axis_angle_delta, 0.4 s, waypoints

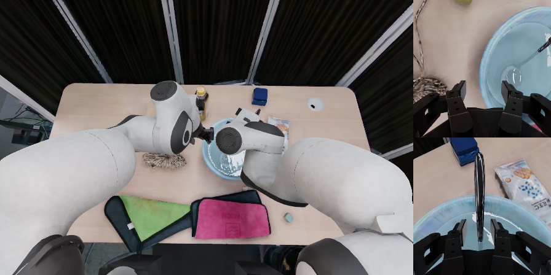R 568 -151 113, 46 -26 -85, -51 -86 -1, 35. L 511 15 139, -1 -26 -97, -1 -97 26, 52. Camera 215 -20 912, 37 2 -93, 6 -100 1

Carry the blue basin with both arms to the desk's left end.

right position: -2.9 -2.9 2.4; rotation: 0.43 0.58 0.70 15.1; gripper: 3.5
left position: 0.0 0.0 0.0; gripper: 5.2
